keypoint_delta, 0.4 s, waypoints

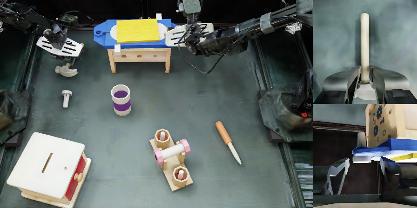R 86 701 757, -26 48 84, -96 -2 -28, 54. L -296 830 723, 9 96 27, 95 0 -32, 15. Camera 857, 2 84 55, 100 -2 0

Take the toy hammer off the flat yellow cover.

R500500500504500501496500499 L499505500482502502510501492
